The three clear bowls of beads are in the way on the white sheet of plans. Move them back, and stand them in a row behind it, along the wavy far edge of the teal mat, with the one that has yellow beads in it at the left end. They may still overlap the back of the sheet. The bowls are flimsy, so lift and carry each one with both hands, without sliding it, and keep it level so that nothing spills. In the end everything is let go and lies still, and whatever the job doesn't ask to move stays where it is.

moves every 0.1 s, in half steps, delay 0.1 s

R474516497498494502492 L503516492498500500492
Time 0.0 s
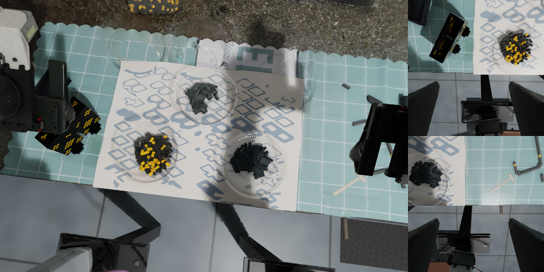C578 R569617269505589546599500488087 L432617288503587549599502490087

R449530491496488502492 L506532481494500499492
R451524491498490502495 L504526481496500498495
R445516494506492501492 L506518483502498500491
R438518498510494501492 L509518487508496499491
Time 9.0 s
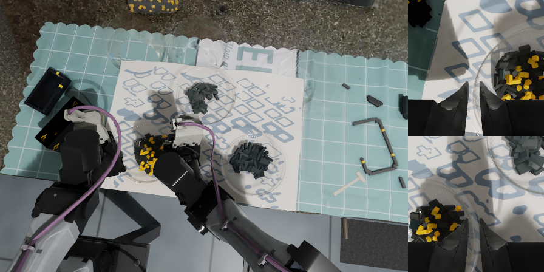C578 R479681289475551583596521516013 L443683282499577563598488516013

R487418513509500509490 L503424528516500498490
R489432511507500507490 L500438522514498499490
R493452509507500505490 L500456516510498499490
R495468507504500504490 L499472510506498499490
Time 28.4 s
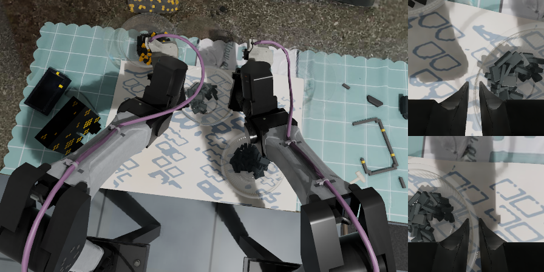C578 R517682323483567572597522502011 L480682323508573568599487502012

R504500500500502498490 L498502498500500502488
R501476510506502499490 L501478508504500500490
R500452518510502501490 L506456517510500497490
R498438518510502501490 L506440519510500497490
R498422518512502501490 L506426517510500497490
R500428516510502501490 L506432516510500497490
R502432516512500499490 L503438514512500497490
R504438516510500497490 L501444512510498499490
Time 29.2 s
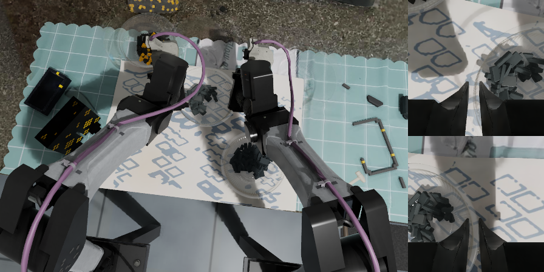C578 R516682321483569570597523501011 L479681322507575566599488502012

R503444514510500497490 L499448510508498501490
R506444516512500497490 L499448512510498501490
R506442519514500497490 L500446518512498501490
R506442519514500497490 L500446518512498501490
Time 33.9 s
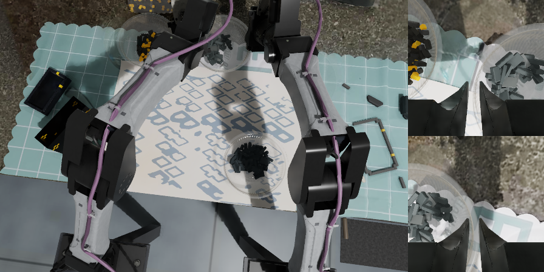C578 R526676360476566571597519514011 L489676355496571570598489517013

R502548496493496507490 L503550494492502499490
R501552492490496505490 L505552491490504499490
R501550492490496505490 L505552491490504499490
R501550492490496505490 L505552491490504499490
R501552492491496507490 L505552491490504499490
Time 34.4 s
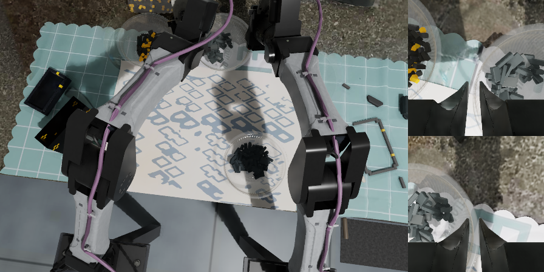C578 R527676360476565572597519515011 L490676356496570571598488517013

R501544492493496507490 L503546492492504499490
R499530492494496505490 L503532492494502499490
R499512494 L503516494
L502504498
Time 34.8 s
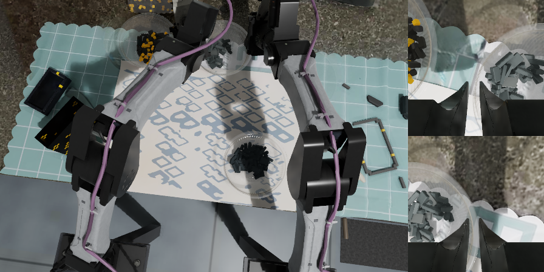C578 R527682359475568569597521515011 L490682355496572569598489517013

hold
hold
R500496502
R500496502
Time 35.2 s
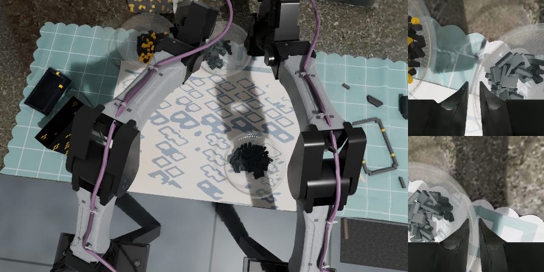C578 R527683359474568569596522516011 L490683355496572569598489517013

R500496502500500500524 L504500498500502498521
R500496502500500500524 L502500498500502498521
R500496502500500500519 L502498500500502498517
R496496500 L506488503
R496496500 L507488505
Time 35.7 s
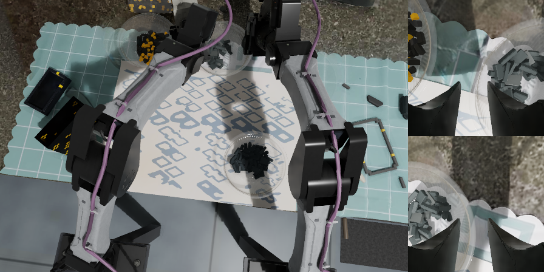C578 R528683359474568569596521516034 L489684354495573568598490517032

R496496500 L507488505
R494496501 L507488505
R499466510506500501500 L505464510506500495500
R502438518510502503500 L506440516510500495500
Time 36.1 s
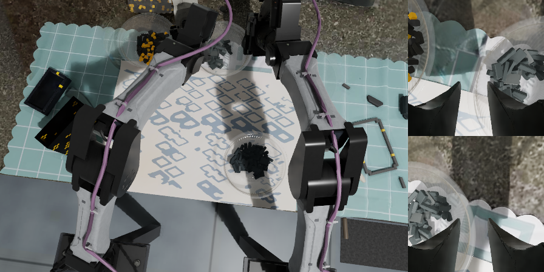C578 R528683359474568569596521516034 L490684353496574568598490516032

R504406518512502503500 L506410519512500495500
R505386512510500503500 L508384519514500495500
R510398479504502502500 L510386499512500495500
R515410452502502502500 L510394477508502497500
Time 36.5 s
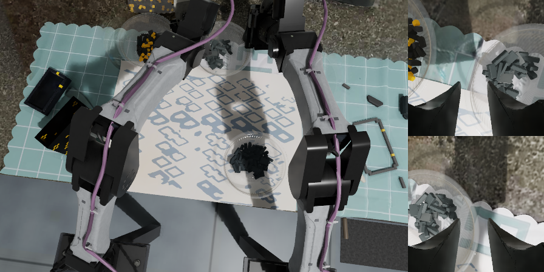C578 R528675360474568569597521515034 L490678354497574568598490516032

R515426434498502500500 L506404465506502497500
R518444422496502500500 L513412450508502497500
R517464416496502500500 L513426434506502497500
R519478410498504500500 L512448418504502498500
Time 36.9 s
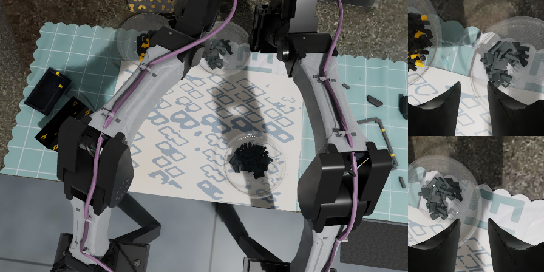C578 R530667350475570567597521514034 L491670349498574567599490514032

R519478412502506502500 L509464417
R519474412504508502500 L510470419510500495500
R521472411504510502500 L510470421514500495500
R515476436504508502500 L504466443512498495500
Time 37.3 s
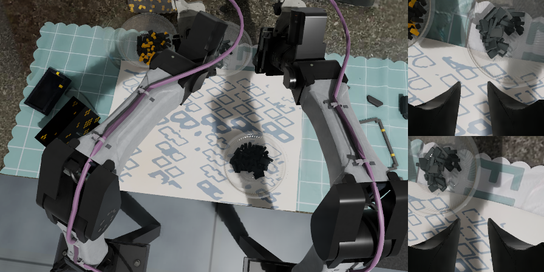C578 R532666336476571567597521512034 L494669335501575567599490509032

R517480436504510502500 L504466443514498495500
R519486428504512502500 L506470439515500492500
R519488428502512502500 L504474439514500495500
R521480427506514503500 L510470437515502492500
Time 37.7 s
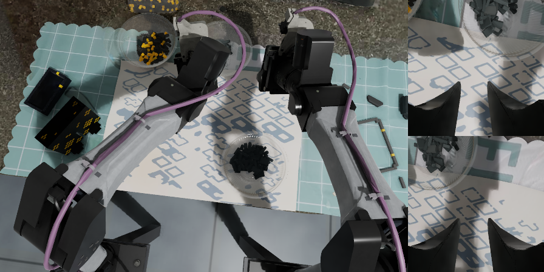C578 R534665325479570568597521509034 L496669325506572570599487505032

R524480423506516503500 L509472435517502490500
R524486421504516504500 L505476433515502492500
R524486423504516502500 L509474431515502490500
R526488419506516501500 L509474431515502490500
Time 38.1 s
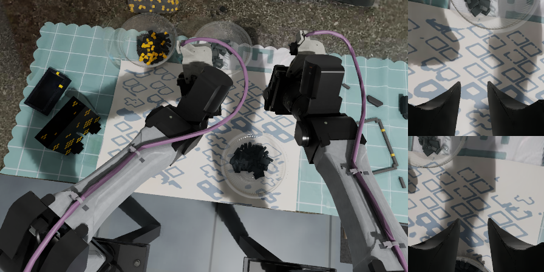C578 R537663313483569571598521504034 L499668314512567573599483499032

R525492415504516502500 L510476427517504490500
R527490415506516503500 L515474428517504488500
R529490415506516503500 L515474428517502488500
R528496417504516504500 L513476434517500488500
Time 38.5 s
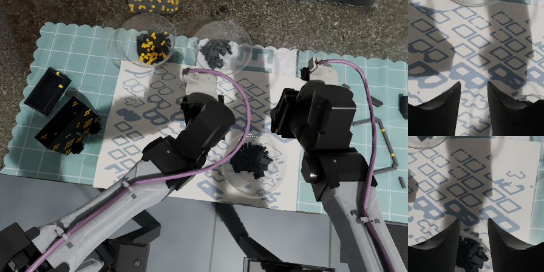C578 R541661300487567573598521498034 L504666301521561577597479490032

R528502417504516502500 L511478434515498488500
R527510411500514502500 L509482433513498491500
R527516415498514502500 L508482437511496491500
R519528430496510502500 L499492456509492493500
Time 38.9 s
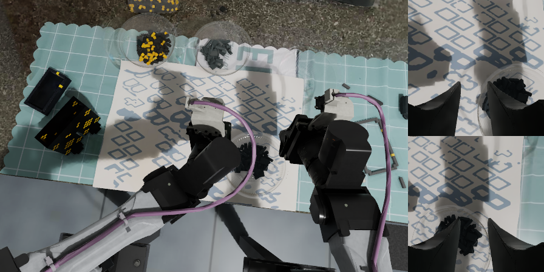C578 R546660287492564576598521492034 L508666289528555579596476483032

R512540444494506503500 L489500475508488495500
R507550453490504503500 L484508484506488497500
R504548459490504503500 L485506488506488497500
R502538466492502503500 L487504489504490498500
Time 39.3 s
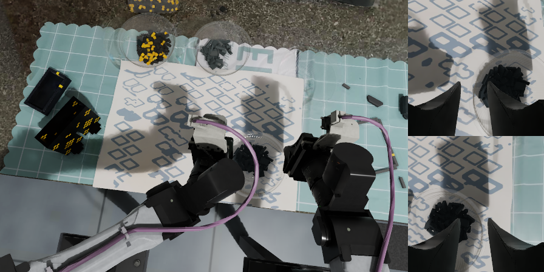C578 R548664279495566575597521489034 L509668284527554580596476483032

R503532470492502503500 L487502491504490498500
R501528472494502503500 L487502493504492498500
R499528474494500503500 L489502493504492498500
R498520482498500502500 L490494499505490493500
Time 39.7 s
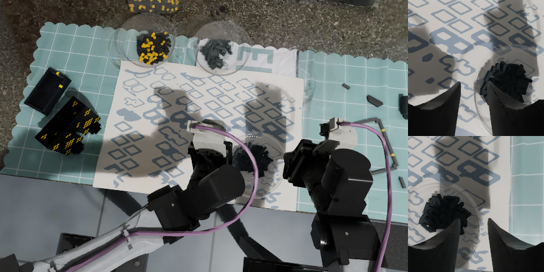C578 R549667276496567574597521487034 L508669282526554580596477484032

R497512490500498502500 L492486505507488491500
R495508494 L493482509507486489500
R495506494 L493486507507488491500
R495506494 L492488503505490493500
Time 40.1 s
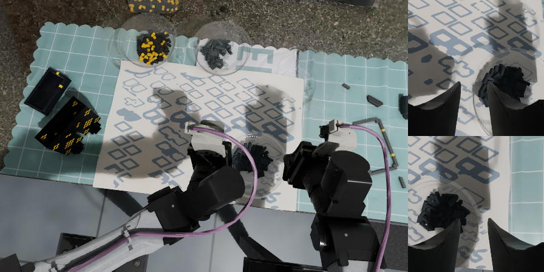C578 R549668276496568573597520487034 L509668283526551582596474486032

R495506494 L490492501504492498500
R495506494 L490496499502494498500
R495506494 L490496499502494498500
R495506494 L490496499502494498500
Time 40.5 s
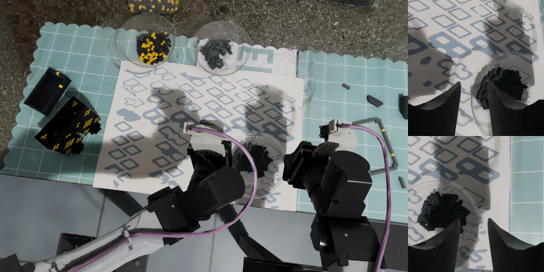C578 R549668276495568574597521487034 L509668283525550583595473487032

R497506494 L492496499
R498504496 L494494499
L496492498
L498494498
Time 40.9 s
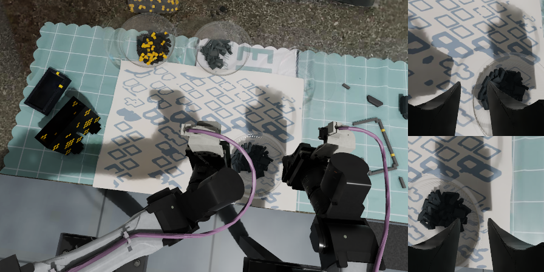C578 R548668275494567574597521488034 L508668283524549584595472489032

L498498500
hold
hold
R499524494 L504524496498502504500
R499546490496500500500 L507544493497502506500
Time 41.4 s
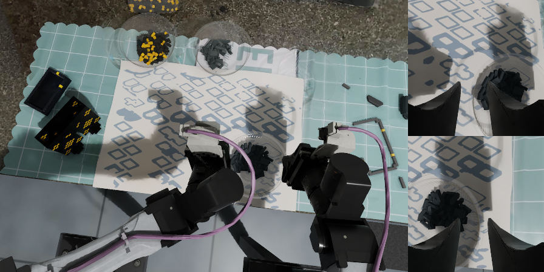C578 R548668275494567574597521488034 L508667283524549584595472490032

R501542486492500501500 L507542493497502506500
R499542490492500501500 L506552495497500506500
R498542496 L506550499
R497548494494498501500 L506552499
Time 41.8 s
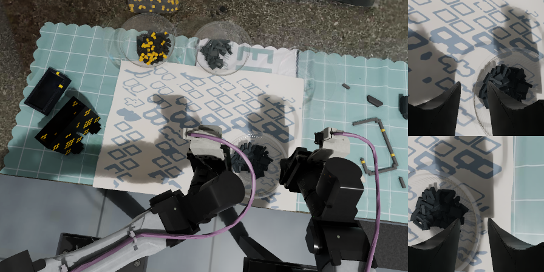C578 R548674274494567574597522488034 L509672282524549584596473489032

R495544492492498501500 L504550498499500506500
R496536496 L504542500
R496530496 L504536500
R496530496 L502534500
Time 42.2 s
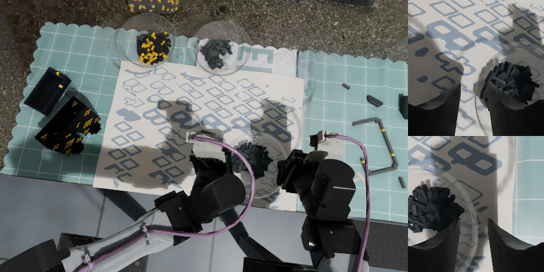C578 R548680274494568573597522488034 L509677282524549584596473489032

R496526496 L502530500
R494514503500500500500 L504522502500498500500
R497502508504500500500 L508512503500498498500
R497500506 L506510503
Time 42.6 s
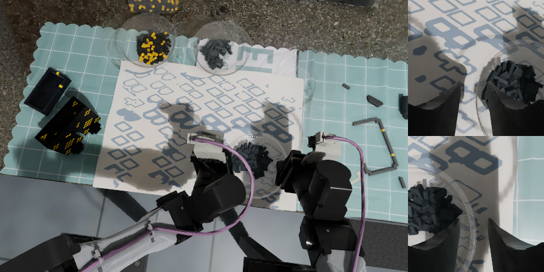C578 R548682274494567574597522488034 L510679282524549584596473489032

R498506500 L504510504
R498508498 L504512504
R498508498 L504512504
R498506498 L504512504
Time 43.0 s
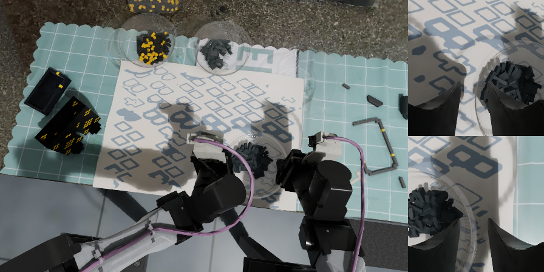C578 R548681275494566575597522489034 L510679282524549584595472489032

R498506498 L504512504
R498506498 L504508502
R498506498 L504502504
L504498504
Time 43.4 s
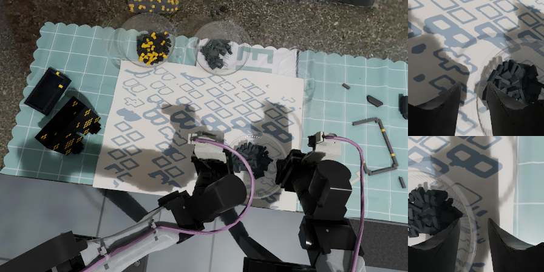C578 R548682275494566575597522489034 L510681282523550584596473490032

L504496504
L504496502
L504494502
L504494502
L504494502
L504494502
L502496502
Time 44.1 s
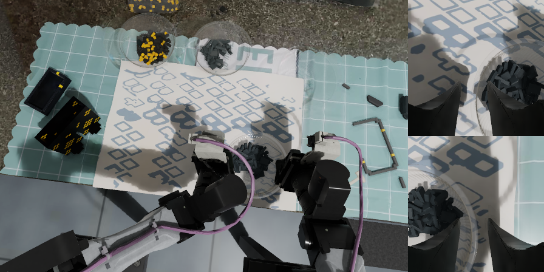C578 R548682275494566574597522488034 L510681282523550584596473490032

hold
hold
hold
R500500500498500500466 L500500500500500500467
R500500500498500500466 L500500500500500500467
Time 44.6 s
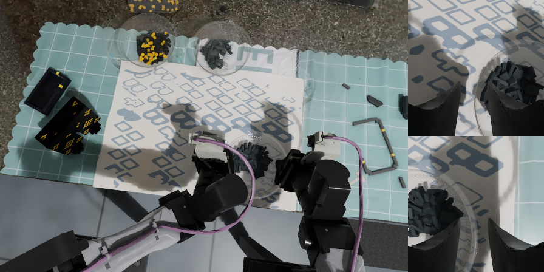C578 R548682275494567574597522488024 L511681283523549584596472490023

R500498500500500500486 L498500500500500500485
R504498502500502498491 L496502500500500502489
R502498502500502498490 L496502500500500502489
R502498502500502498490 L496502500500500502489
R504470516508502499490 L507474505503500494490
R505440530518500498490 L517448510507500487490
R505428530518500498490 L517434508507500487490
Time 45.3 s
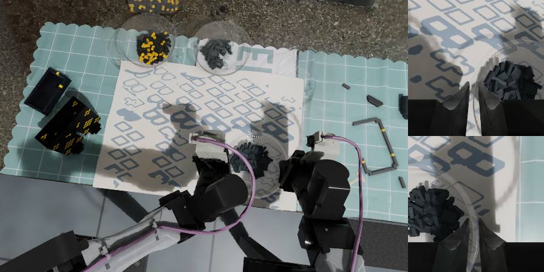C578 R547682275493567574597522488011 L511680282524549584595472489011

R503416528518500498490 L515422509507500487490
R502434522512500499490 L511438507505500491490
R504454516510500499490 L508458503503502494490
R501472510506500499490 L506476499502502496490
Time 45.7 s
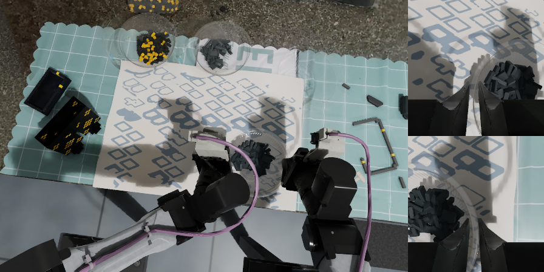C578 R547677275494566575597522489011 L511675283524548584595472490011

R503478506504502500490 L504482498500502498490
R502480504502500500490 L500484500500500500490
R502482504502500498490 L498484500
R503478508 L498482504
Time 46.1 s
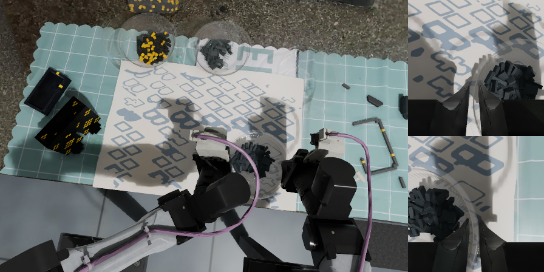C578 R547678274494568573597522487011 L511676282524551583596473489011

R503476510506498497490 L498480504
R501476512508498497490 L497480506
R501476512508498497490 L497480506
R501476512508498497490 L497480506
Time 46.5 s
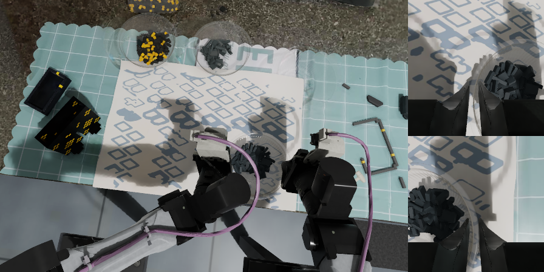C578 R547677274494569572597522487011 L511676282524551582596473489011

R501476512508498497490 L498480504
R501478510508498499490 L496480504
R501482510506500499490 L496484504
R503490506 L498492504
R502496504
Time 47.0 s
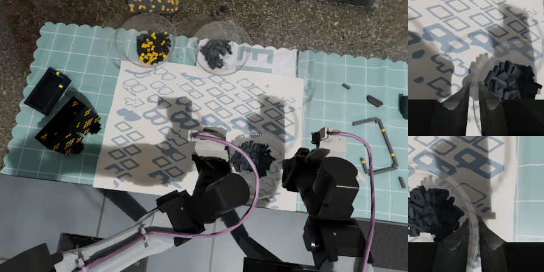C578 R547675275493567574597522489011 L511673282524549584595472489011

R502498502
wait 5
R512494515 L506492516
R519490528498504500490 L511484531502496498490
R529498549494504501490 L522490554500496500490
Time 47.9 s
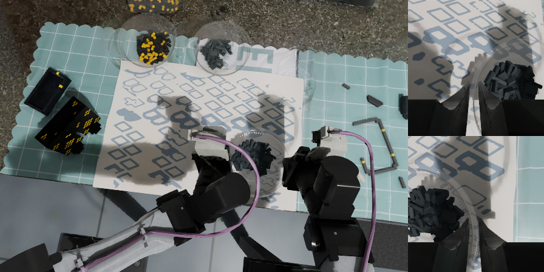C578 R547674276493566575597522489011 L511672283523548584595472490011

R542514560488506501490 L529504569496494502490
R534526537488506501490 L523514552494496503490
R532522541492504501490 L523510548
R536514553496502500490 L528504553500496498490
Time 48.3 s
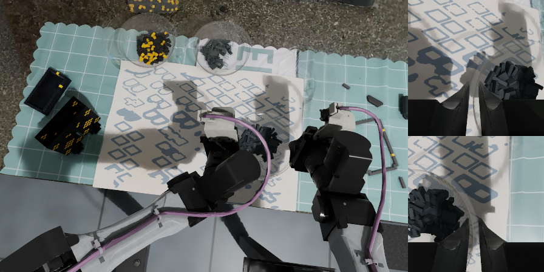C578 R551672286493568573597522489011 L515671292521549585596473492011

R539510568498500500490 L535502567
R541512570498498498490 L539504564500496496490
R542510572500498498490 L539504562500496496490
R540510574500496500490 L541504562497496494490
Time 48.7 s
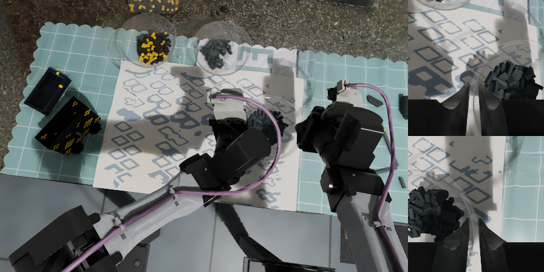C578 R556671298491567574597522492011 L519670303518547586596473495011

R540510576500494500490 L542506560497496494490
R538510578500492500490 L542506558497496494490
R538512574500492498490 L542508554497496494490
R538514572500492498490 L542512552495494494490
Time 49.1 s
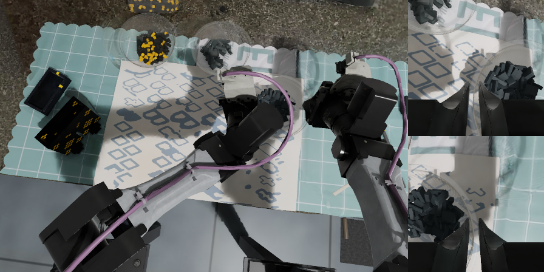C578 R561670312487565575597522498011 L524668315513546588596472500011

R540514574500490498490 L544514552495494494490
R535516565498492498490 L541516544495494494490
R535516567498490498490 L541518544495494494490
R535518571498490498490 L543520548495494494490
